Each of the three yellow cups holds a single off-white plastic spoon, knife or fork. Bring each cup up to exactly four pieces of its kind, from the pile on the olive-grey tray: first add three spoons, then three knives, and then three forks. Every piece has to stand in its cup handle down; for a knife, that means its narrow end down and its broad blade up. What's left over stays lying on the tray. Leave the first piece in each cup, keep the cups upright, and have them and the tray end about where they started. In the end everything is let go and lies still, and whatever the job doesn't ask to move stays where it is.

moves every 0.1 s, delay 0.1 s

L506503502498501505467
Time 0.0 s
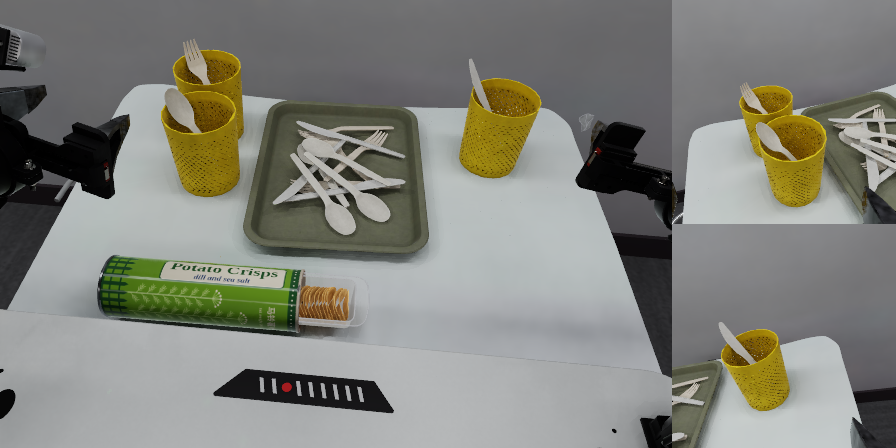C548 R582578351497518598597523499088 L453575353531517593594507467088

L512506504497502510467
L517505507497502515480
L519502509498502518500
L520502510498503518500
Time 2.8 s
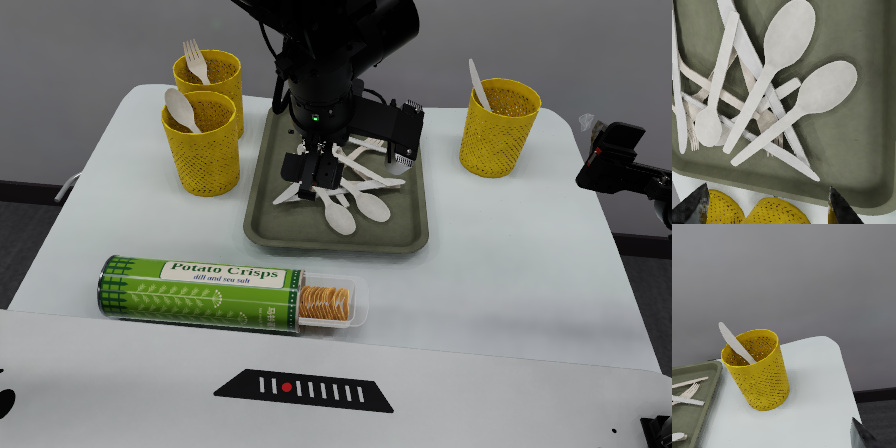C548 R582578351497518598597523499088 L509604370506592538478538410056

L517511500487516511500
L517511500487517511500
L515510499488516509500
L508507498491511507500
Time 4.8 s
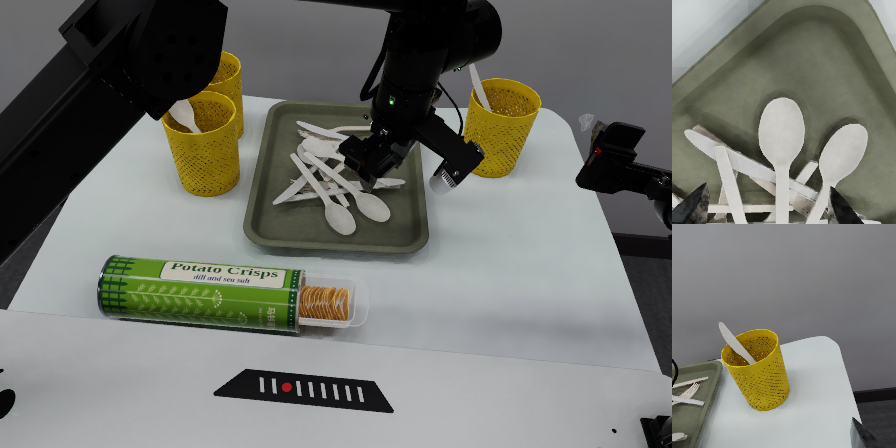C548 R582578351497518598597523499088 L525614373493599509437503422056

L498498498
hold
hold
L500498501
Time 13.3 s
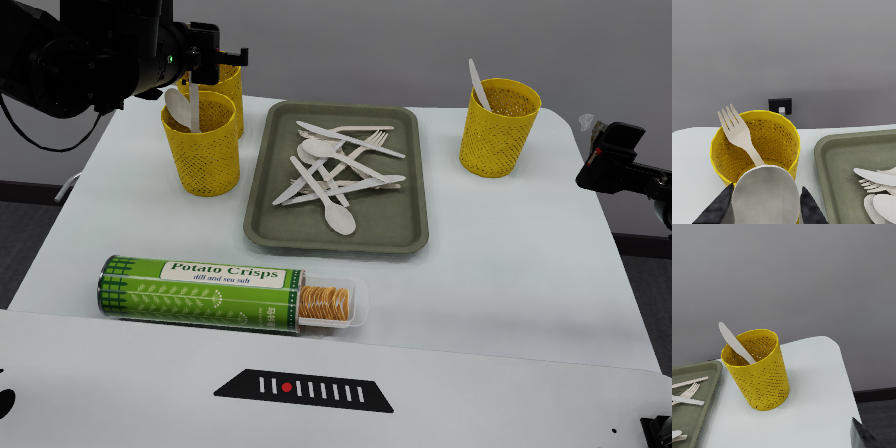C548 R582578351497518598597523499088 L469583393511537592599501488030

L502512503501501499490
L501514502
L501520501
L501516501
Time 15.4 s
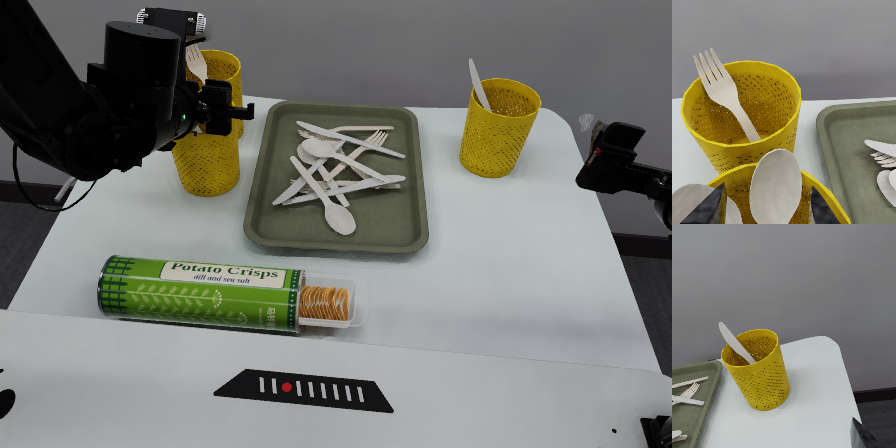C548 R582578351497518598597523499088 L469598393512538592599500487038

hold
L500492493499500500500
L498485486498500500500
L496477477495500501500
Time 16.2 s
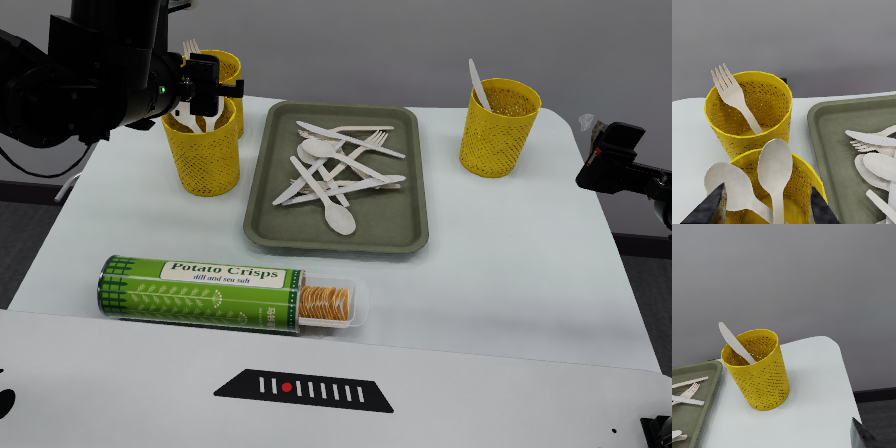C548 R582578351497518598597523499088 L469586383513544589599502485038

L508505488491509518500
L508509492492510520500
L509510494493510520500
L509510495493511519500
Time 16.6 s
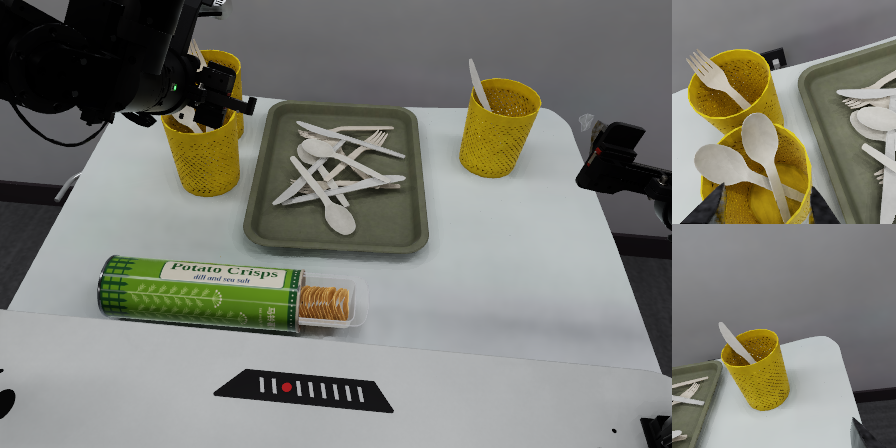C548 R582578351497518598597523499088 L473587379513555582594520472038

L510510495493512519500
L510509495493512518515
L510510495492513518515
L510510495493513517508
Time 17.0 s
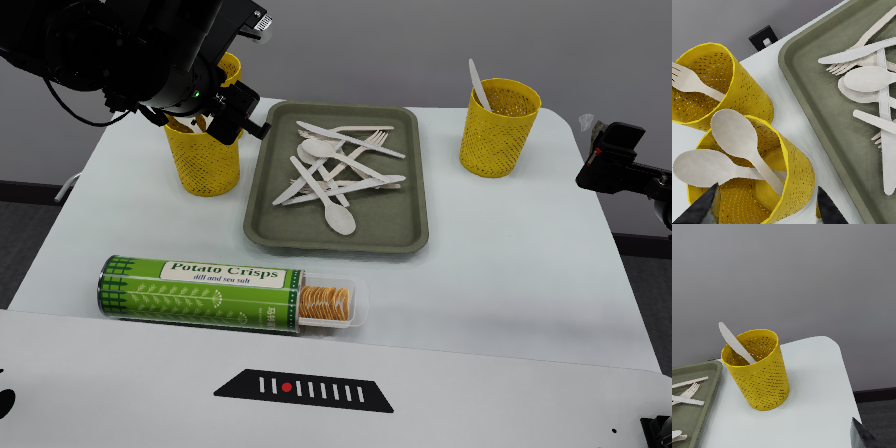C548 R582578351497518598597523499088 L478590378512564576583536457048

L511510494493514517500
L512509494492515516500
L511509494492515516500
L511509493492516516500
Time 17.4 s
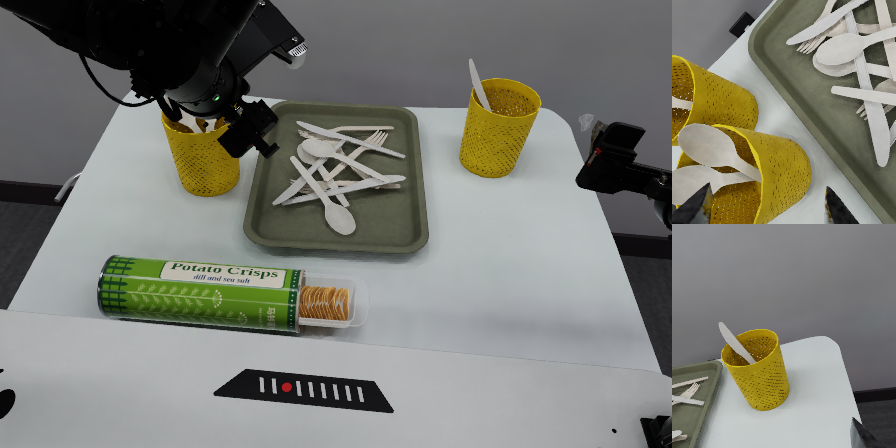C548 R582578351497518598597523499088 L482593377511572568566546441052

L511510493492516515500
L511509494492516514500
L510509493492517514500
L511509493492517514500
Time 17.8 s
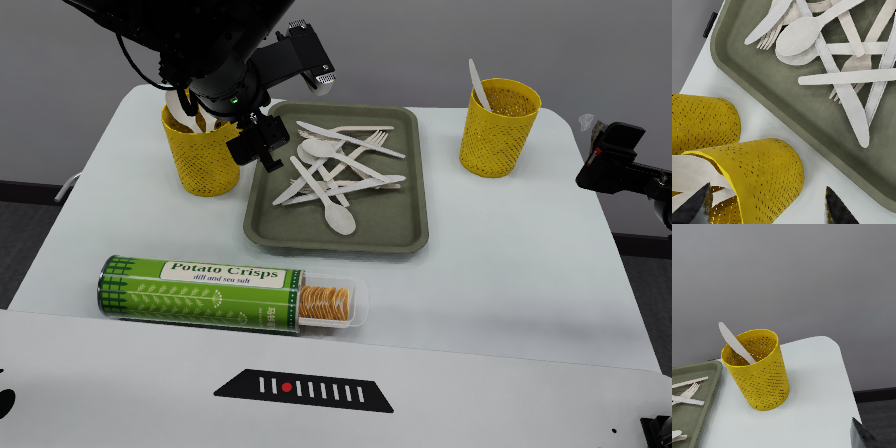C548 R582578351497518598597523499088 L487596376510580560545550426052

L511509493492518514500
L511509493492518513500
L510509492491518512500
L510509492491518512500
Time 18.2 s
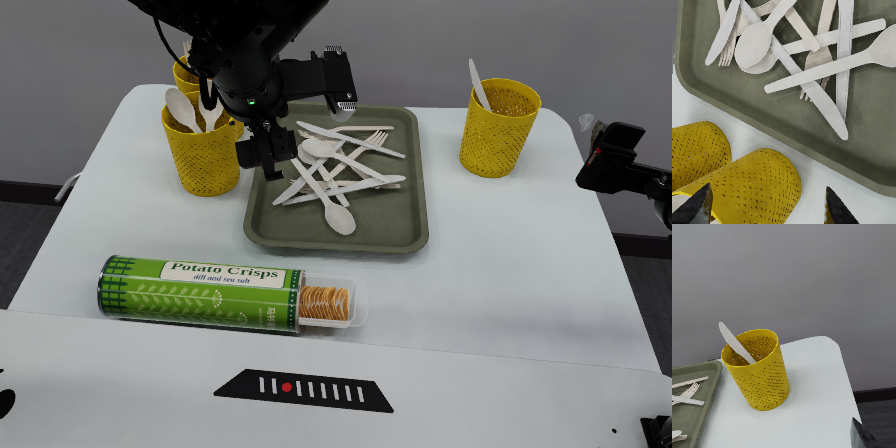C548 R582578351497518598597523499088 L492599374509586550520548415052

L510509492491519512500
L511509492492519511500
L510508492491519510500
L510508492491520510500
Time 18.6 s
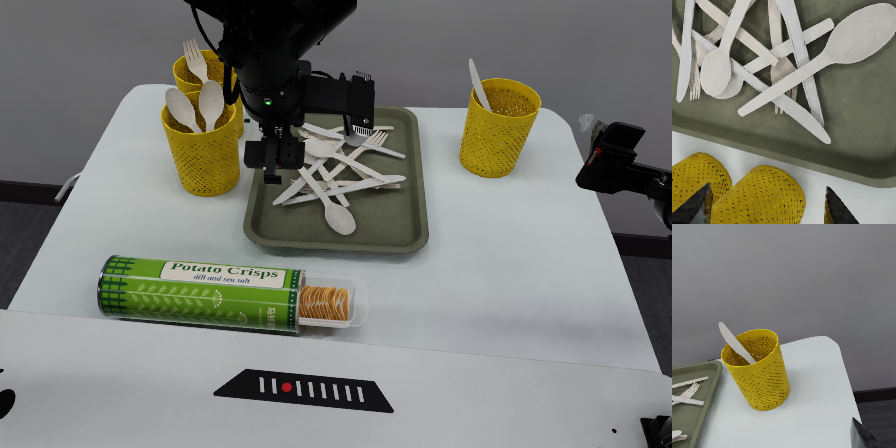C548 R582578351497518598597523499088 L497602373508591541495541409052

L510508492491520510500
L510508491491520509500
L510508490491520508500
L510508491490520508500
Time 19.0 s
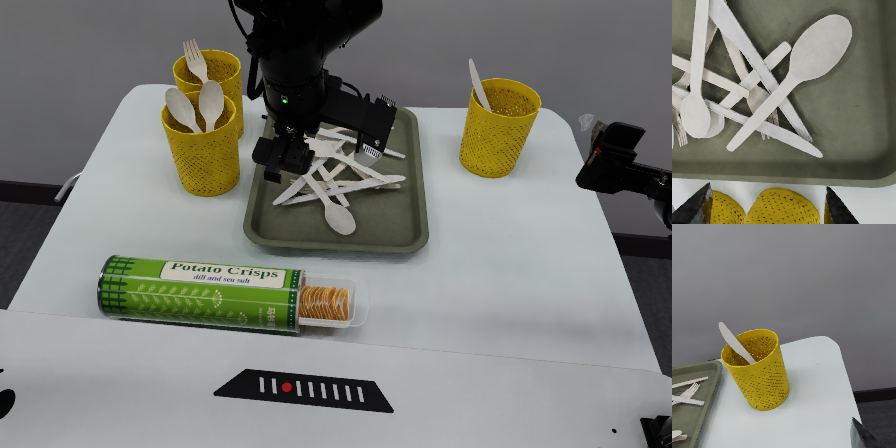C548 R582578351497518598597523499088 L502605372507595530470531410052

L510508491490521508500
L509508490490521507500
L509508489490521506500
L509508490490521505500
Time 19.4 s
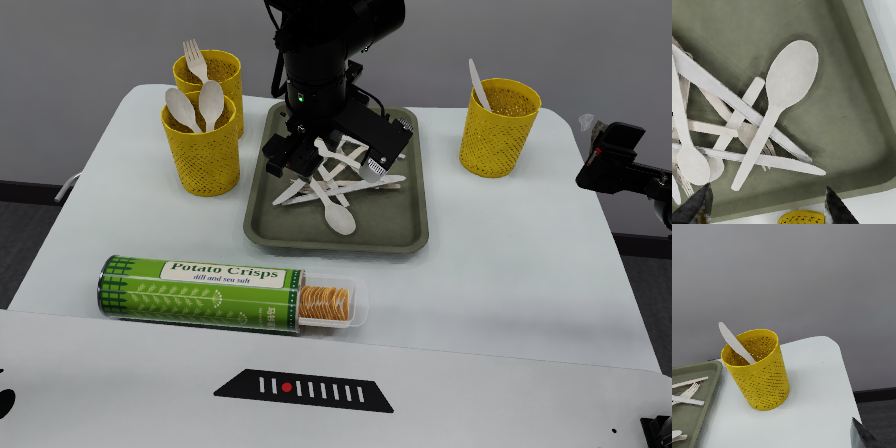C548 R582578351497518598597523499088 L507608371505598519447519418052

L508507490491519505500
L505504491493514504500
L504503491493512503500
L504503492493512503500
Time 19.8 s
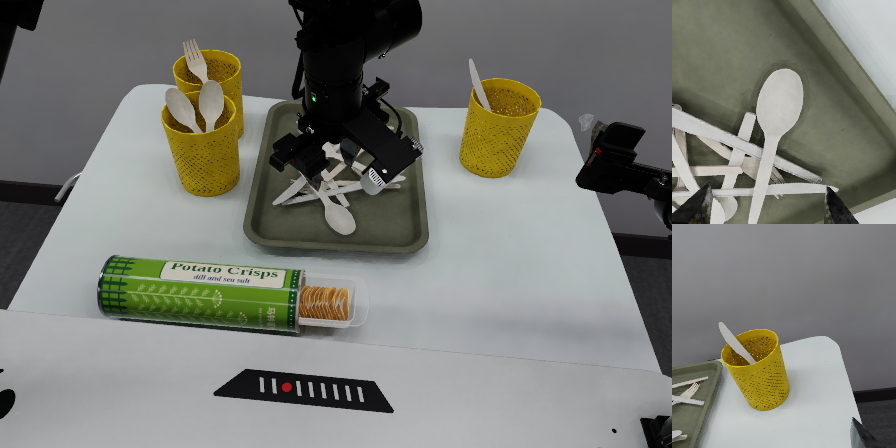C548 R582578351497518598597523499088 L511610369504599511432511428052

L504504492493512503500
L501503491494509502500
L502502491494509502500
L503503492494510502500
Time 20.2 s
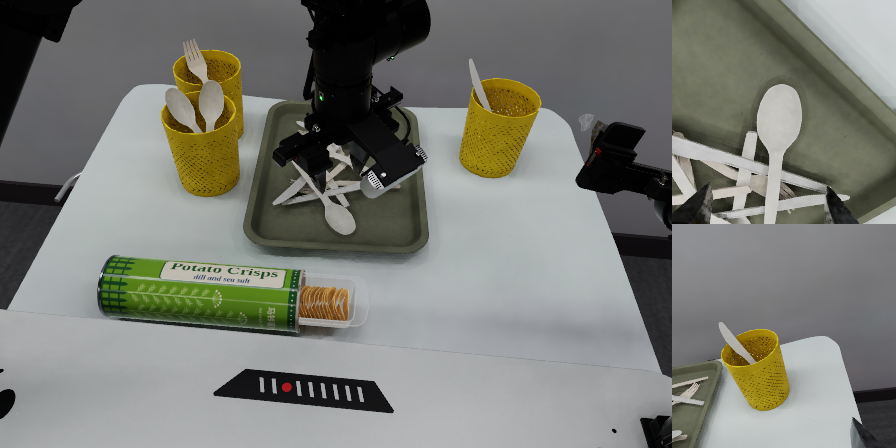C548 R582578351497518598597523499088 L513612369503600505423506437052

L502503492495508502500
L499501492496505502500
L498499494497502501500
L498499494497501501500
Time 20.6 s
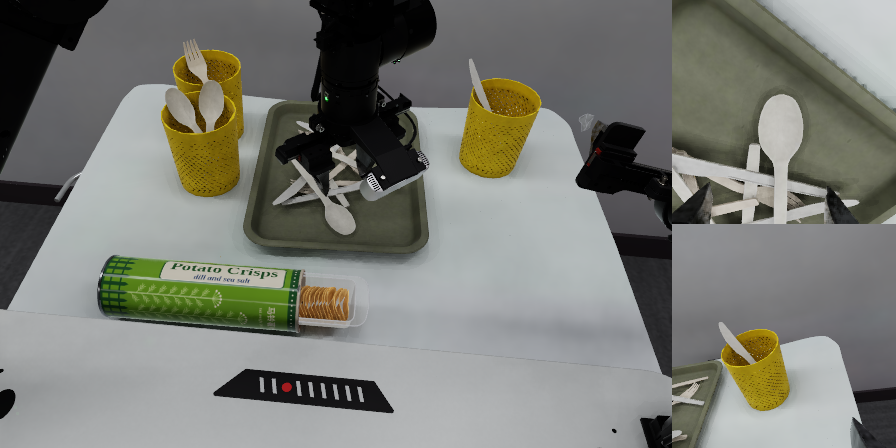C548 R582578351497518598597523499088 L514613368503600502418504442052

L498499494497501501500
L497499494
L498500496
L499500497
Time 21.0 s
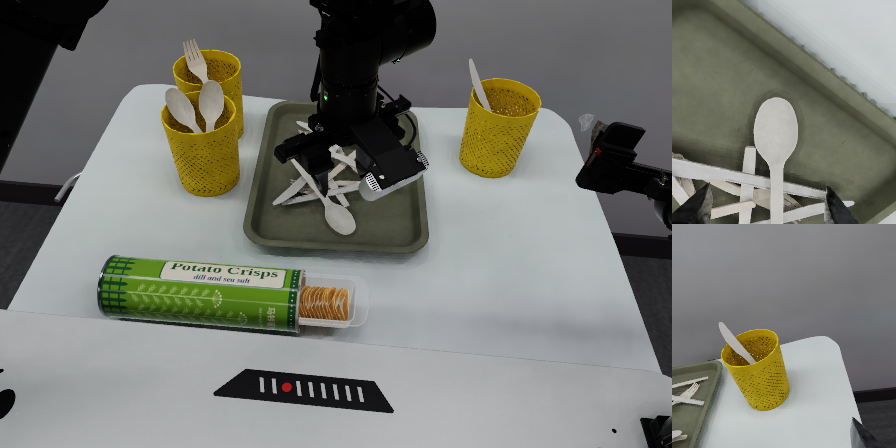C548 R582578351497518598597523499088 L514613367502600500418502443052

hold
hold
hold
L501510500503500502491
L502519500505500504491
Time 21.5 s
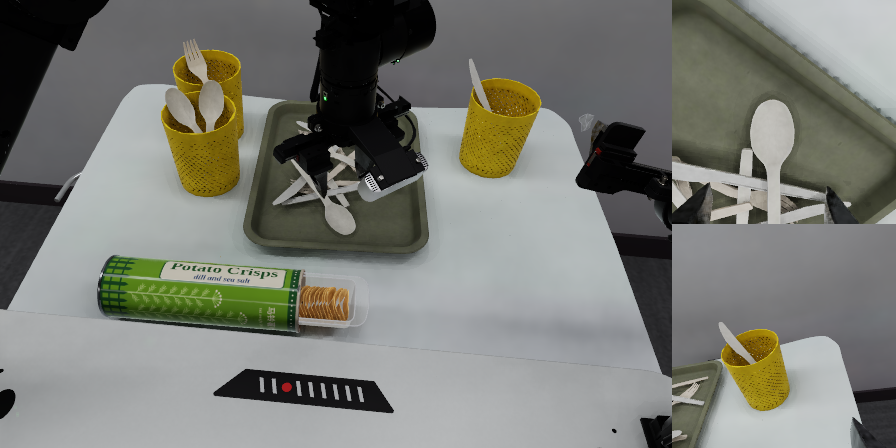C548 R582578351497518598597523499088 L514613366502600500418501443051

L502528501507500505495
L501531503507499504500
L500527505506499503500
L500522506504499501500
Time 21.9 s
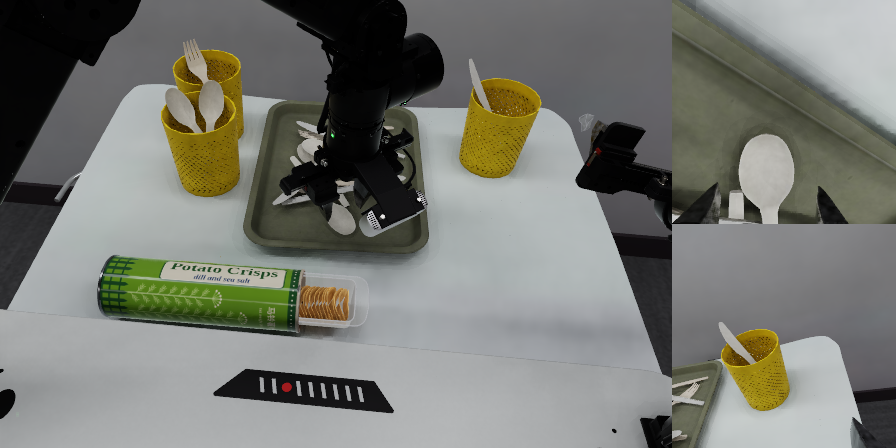C548 R582578351497518598597523499088 L514623365497600505417500445044

L499516505503499500500
L499512505
L499506505
L498503504
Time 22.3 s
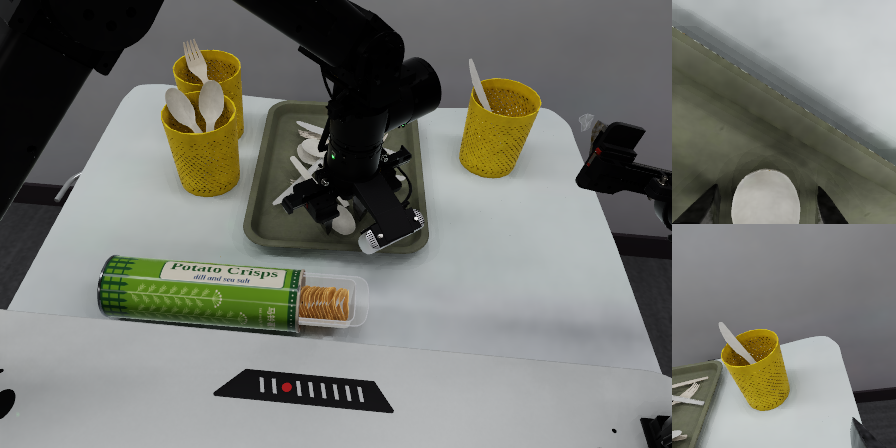C548 R582578351497518598597523499088 L515628366497600507417501445044

L498503504
L499503504
L499503504501499501460
L498503504501499501460
L499503502501499500470
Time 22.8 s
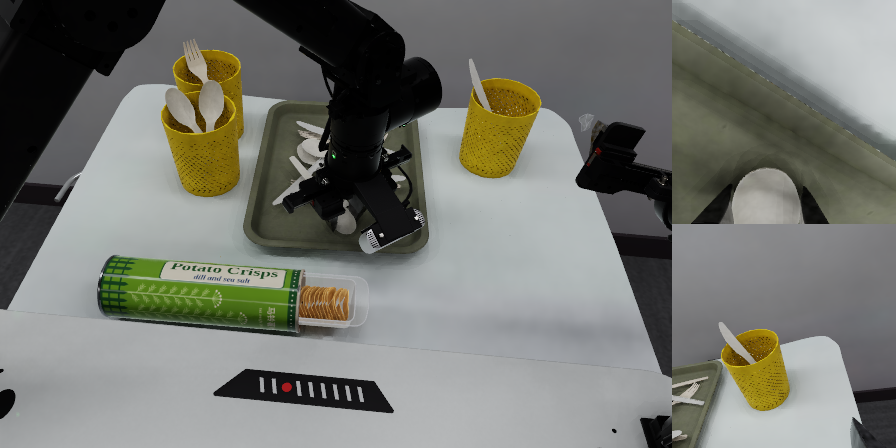C548 R582578351497518598597523499088 L515628366497600508417501445030

L499503501501499500471
L499502501501499500471
L499494502
L498485501
